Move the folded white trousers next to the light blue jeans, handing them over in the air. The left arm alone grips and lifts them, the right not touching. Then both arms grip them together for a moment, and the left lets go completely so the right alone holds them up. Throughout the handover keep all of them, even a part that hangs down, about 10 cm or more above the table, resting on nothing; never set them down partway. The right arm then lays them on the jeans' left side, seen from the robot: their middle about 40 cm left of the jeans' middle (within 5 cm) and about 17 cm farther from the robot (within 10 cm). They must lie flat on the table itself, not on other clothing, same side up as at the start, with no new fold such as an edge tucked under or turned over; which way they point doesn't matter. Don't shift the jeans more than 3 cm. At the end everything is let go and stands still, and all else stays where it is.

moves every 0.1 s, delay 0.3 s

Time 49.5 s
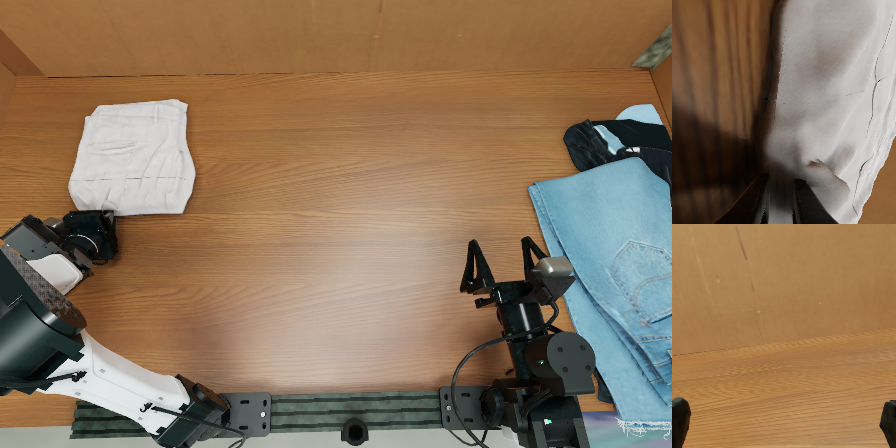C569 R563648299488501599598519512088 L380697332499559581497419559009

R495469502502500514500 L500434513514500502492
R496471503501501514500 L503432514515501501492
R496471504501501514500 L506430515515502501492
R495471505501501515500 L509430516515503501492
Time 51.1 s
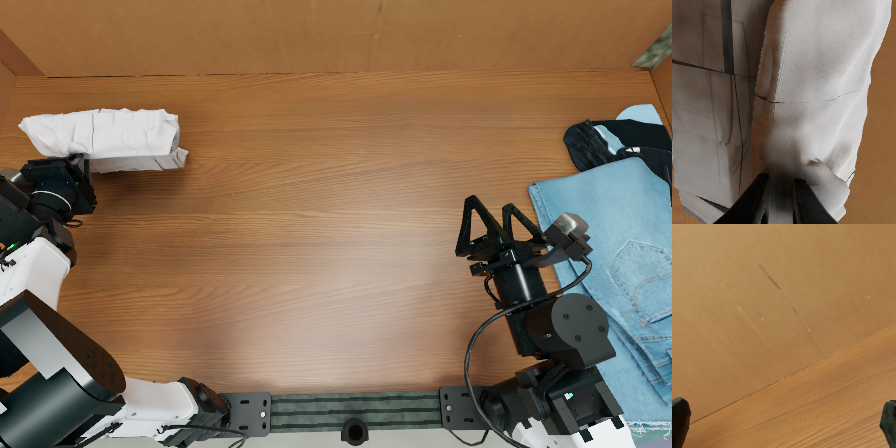C569 R552626306482501598578562514088 L388652343496537593494407536009

R490474509501501516500 L535430503513502504492
R488475509501501516500 L537433501513501503492
R487476510500500515500 L540436499512501503492
R488476510500501515500 L541438498512500503492
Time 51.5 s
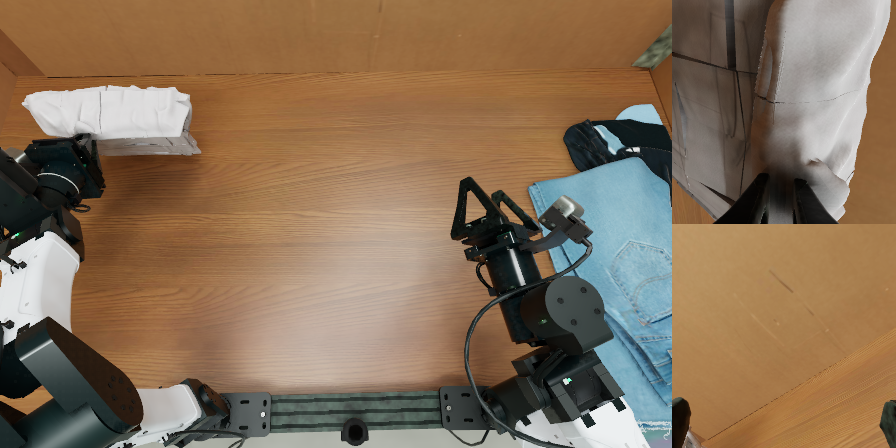C569 R548621310481500598569571513088 L398641346497533594495406533009

R487476510500501515500 L542442496511500503492
R485476509500500516500 L543446494510500502492
R485477510500500516500 L542449493509499502492
R484478509500500516500 L542451492509499502492
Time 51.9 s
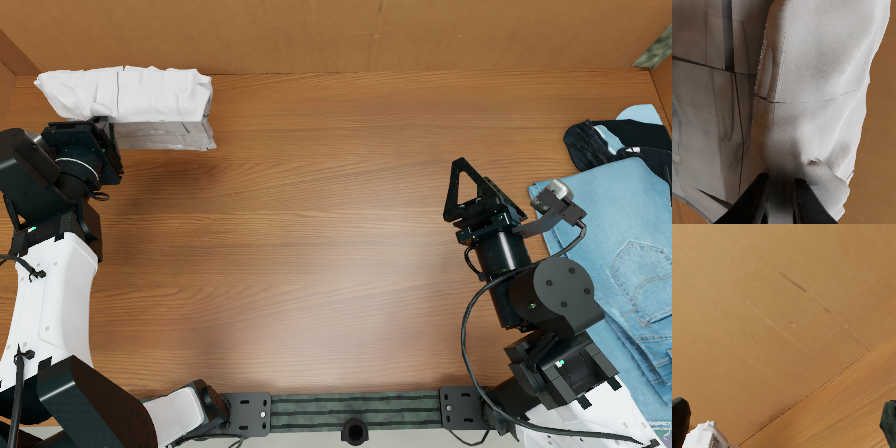C569 R543617313480500598560579512088 L410632347498530595497405530009

R483479509500501516500 L542452492510498502492
R483478509500501516500 L541452491511498501492
R490481506501501512500 L526456491510498501492
R490483506500501512500 L525459490510497500492
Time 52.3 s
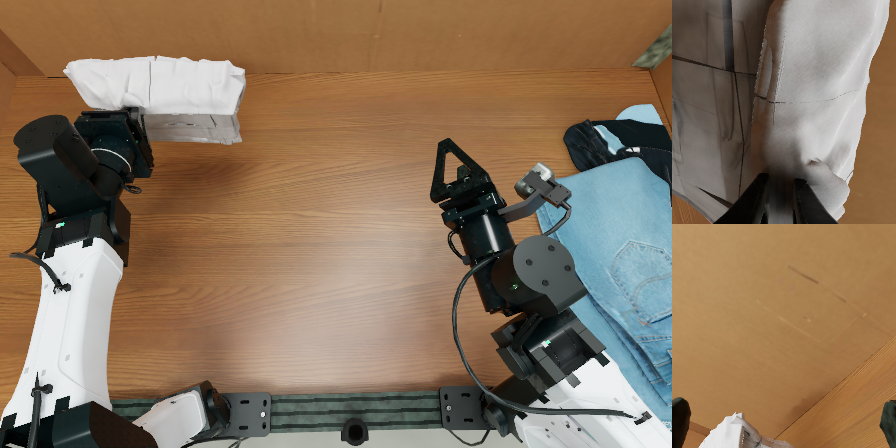C569 R536614317478501598549587510088 L425628347499531595499405531009

R486482506500501513500 L530459490509497500492
R480481508500500514500 L539456489510498500492
R487484505501501511500 L528455489511498499492
R487485505500501512500 L526451490512497499492
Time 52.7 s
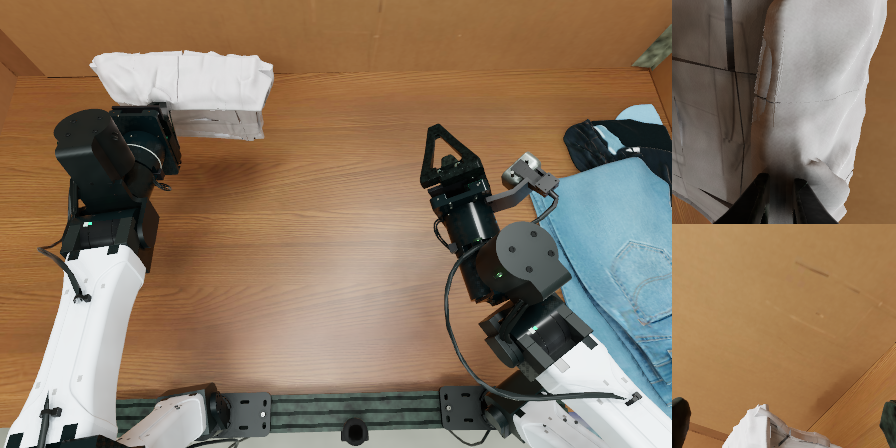C569 R532611320478501597540591509088 L436626347498532595500405532009

R484484506500501513500 L528450490512496499492
R479483508500500514500 L536449489512497499492
R486486505500500511500 L524451490513497498492
R486487504500500512500 L523451490512497497492
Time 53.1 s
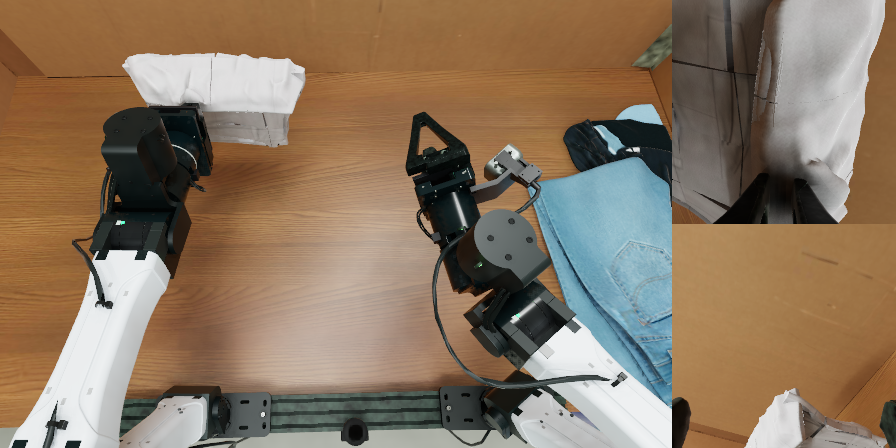C569 R526609322477500597531595507088 L448625346499533594502406533009

R482485505500500513500 L526452490511496497492
R476486506499500514500 L534451490512496497492
R483489504499501511500 L523456492511496496492
R484488503500501512500 L523462494509496496492
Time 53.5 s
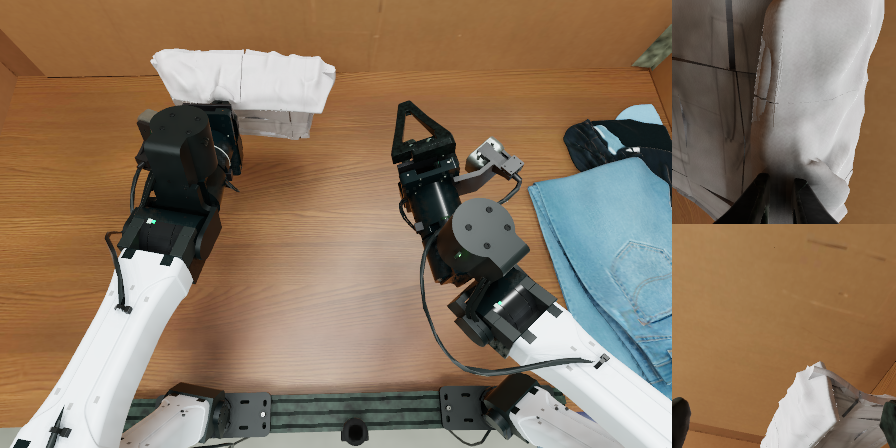C569 R520608324476499597521598506088 L460621345499532595504405532009

R481487504500501513500 L525466495508495496492
R477488505499500514500 L531466494507496496492
R483491504499500511500 L522467494507496496492
R492491502500501508500 L517466494508496495492
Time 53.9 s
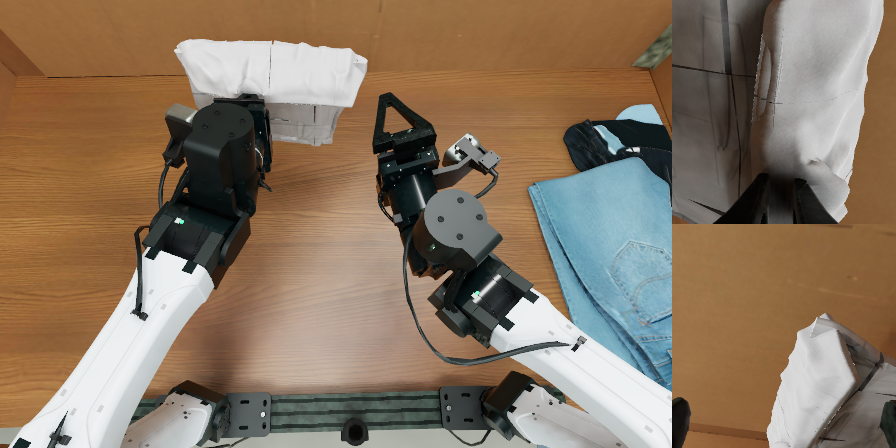C569 R513607326475499597512599504088 L471616344499528596505404528009

R497489500501501506500 L512466495508496495492
R498489499501501504500 L512468495508496495492
R498490499502501504500 L511469495507497495492
R498491499502500503500 L510470494507497495492
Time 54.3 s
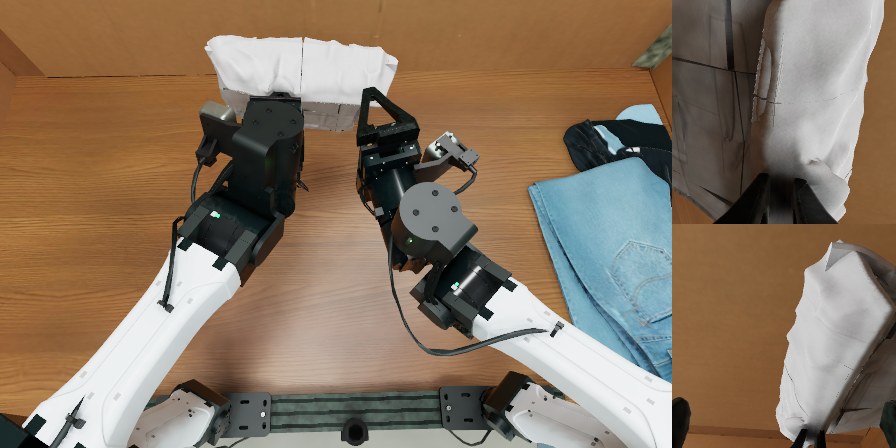C569 R509607327475499597505600502088 L481615343499528596506404528009

R498492499 L507470495507497495492
R498494500 L505471495507497495492
R499495500 L504471495507497495492
R499498500 L504472495507497495492
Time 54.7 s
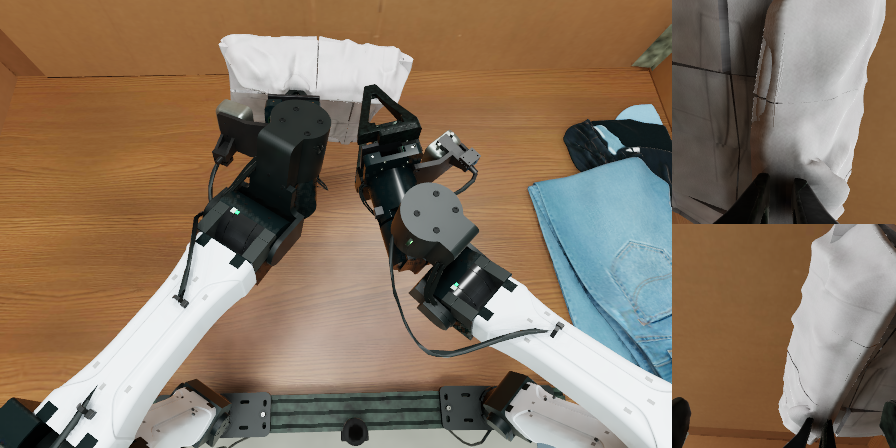C569 R509606327475498597503600503088 L486613343498528596506404528009

L505472495506498495492
L502472495506498495492
L499472495507498495492
L497473495507498495492
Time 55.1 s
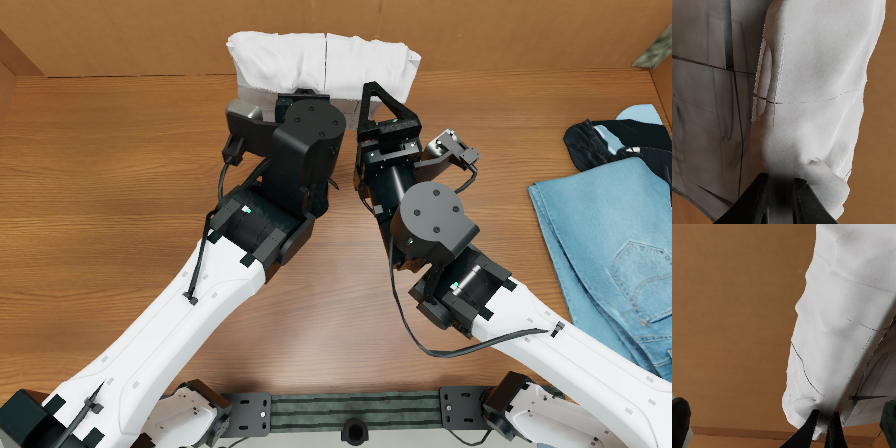C569 R509605327475497597502600504088 L488613343497527596506404527009

L497473495507498495492
L498473495507498495492
L498473495507498495492
L497475495506499495492
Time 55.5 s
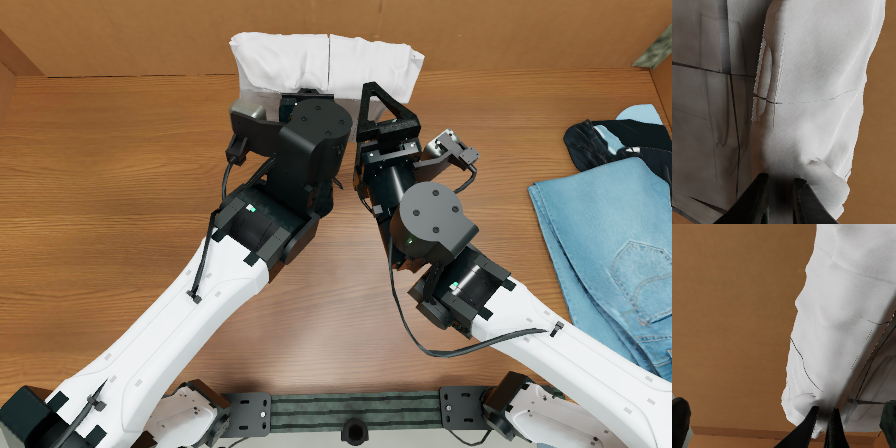C569 R509605327475497597502600504088 L489613343497527596506404528009

L497480496505499496492
L497486495503500497492
L497489496
L498492497
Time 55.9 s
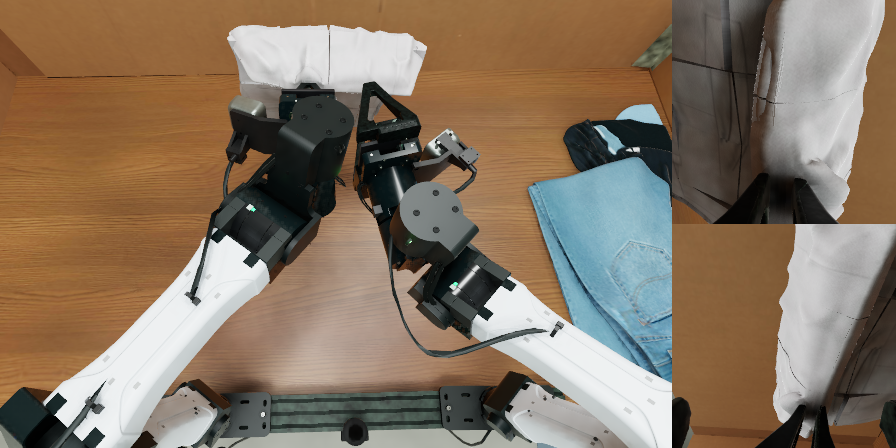C569 R509605327475497597502600504088 L489609343496524597503403524009

L499496498
hold
L501503501
L501503501
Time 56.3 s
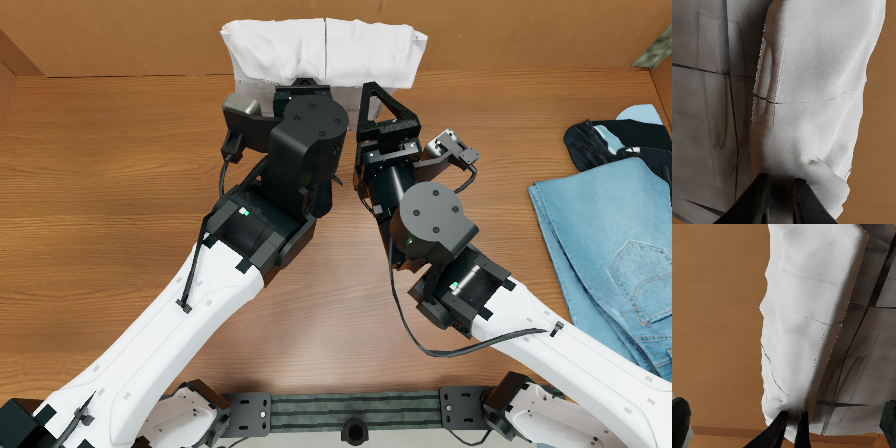C569 R509605327475497597502600504088 L488606341497521598501402521009

L501503501
L501503501
L501503501
L501503501
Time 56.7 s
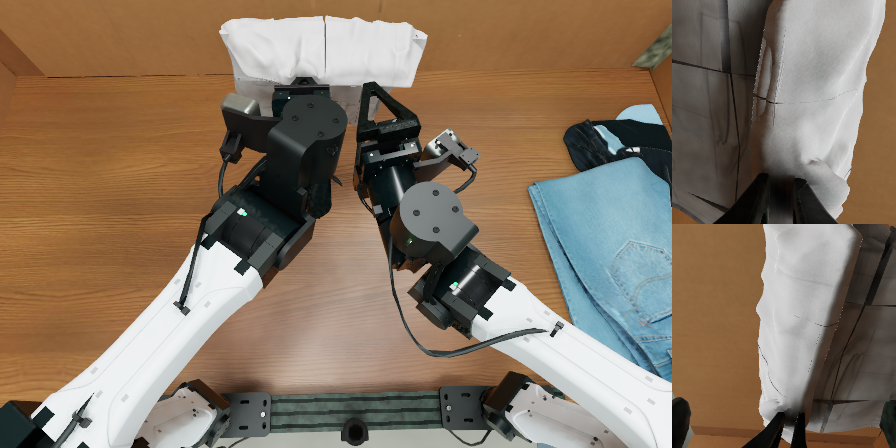C569 R509605327475497597502600504088 L488605341497521598501402521009

L501503501
L501502501
L501502501
hold
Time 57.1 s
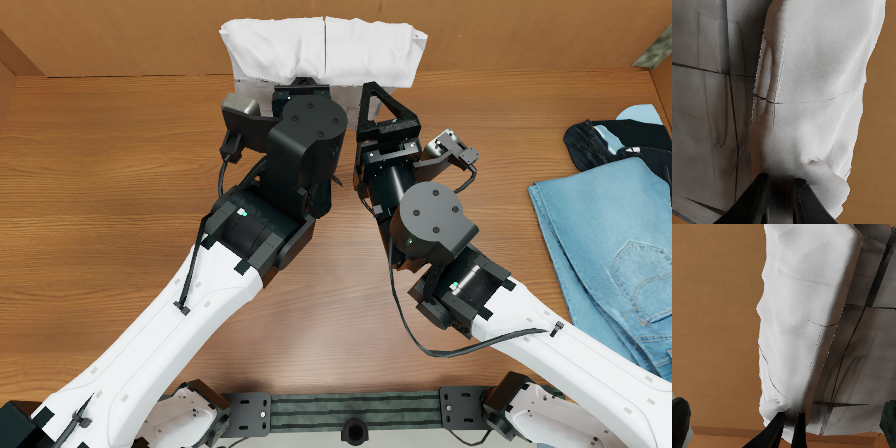C569 R509605327475497597502600504088 L488606341497522598501402522009

hold
hold
hold
hold
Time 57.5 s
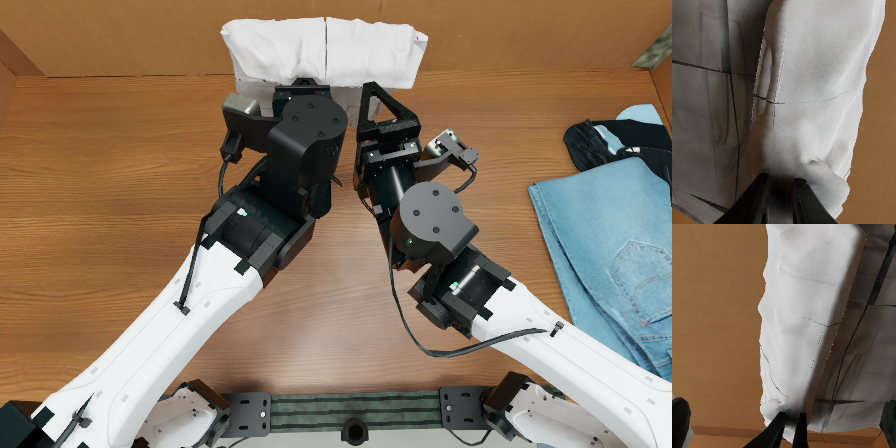C569 R509605327475497597502600504088 L489606341497522598501402522009

hold
hold
hold
hold
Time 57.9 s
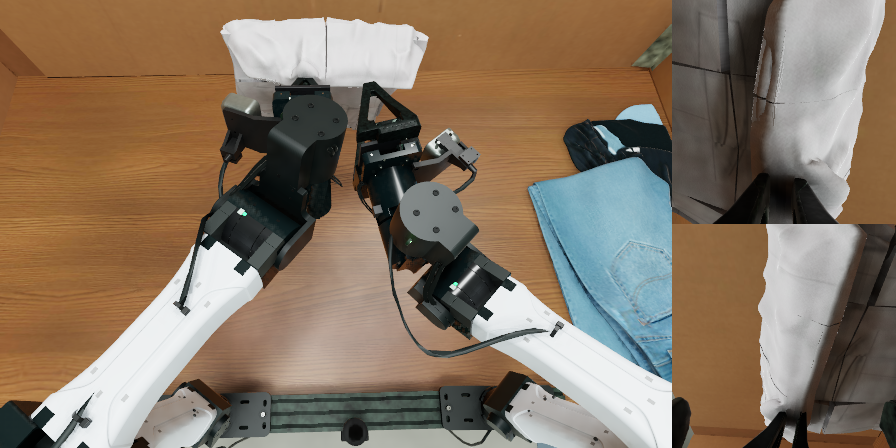C569 R509605327475497597502600504088 L489606341497522598501402522009

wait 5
R497503512
R495507523
R493511531499499499500
R494512531498498499500
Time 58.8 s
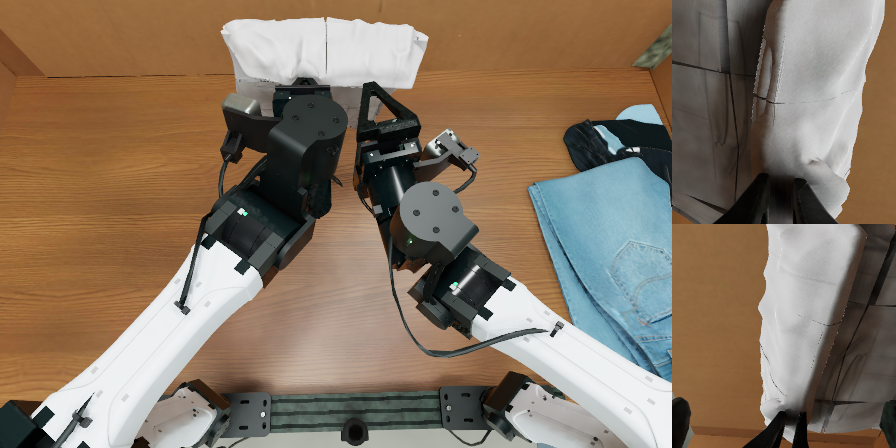C569 R508604328475496597501600505088 L489606342497522598501402522009

R495506521499497500500
R495501517500497500489
R496499516500498500489
R496500516500499500494
